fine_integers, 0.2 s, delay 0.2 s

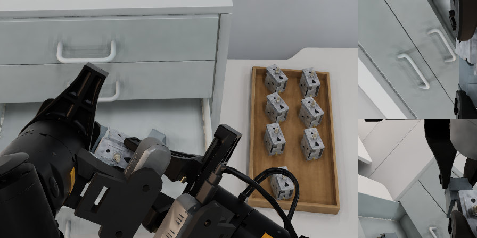R 292 37 306, 61 79 6, 56 -48 67, 26. L 317 95 323, 77 -1 -64, -55 50 -67, 19. Camera -1 -3 765, 60 -1 -80, -1 -100 1
29178,3651,30568,-13993,-15287,-21836,2565,31742,9470,32297,-11649,20214,-5609,1919

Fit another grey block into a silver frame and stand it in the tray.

29233,3616,30525,-13988,-15279,-21834,0,31538,9127,32700,-11573,20237,-5922,0
